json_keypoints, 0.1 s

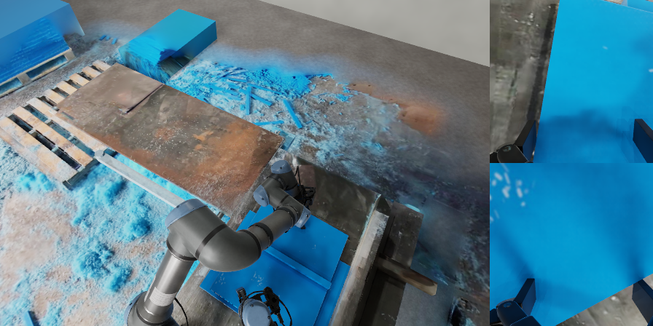R 238 17 62, 11 18 -98, -53 -82 -21, 88. L 675 -26 60, -11 -58 -80, -97 -12 22, 86. Camera 111 -58 1216, 49 31 -82, 53 -85 0
{"right": {"points": [224.5, -4.3, 179.3, 266.9, 60.8, 73.2, 209.6, -27.3, 50.7]}, "left": {"points": [688.3, 44.1, 156.8, 623.9, -32.6, 72.0, 726.9, -19.4, 48.6]}}

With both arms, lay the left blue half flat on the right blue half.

{"right": {"points": [226.7, -4.1, 177.1, 270.5, 60.4, 71.3, 213.3, -27.3, 48.5]}, "left": {"points": [687.2, 41.6, 156.7, 622.3, -35.1, 72.4, 724.9, -22.5, 48.6]}}
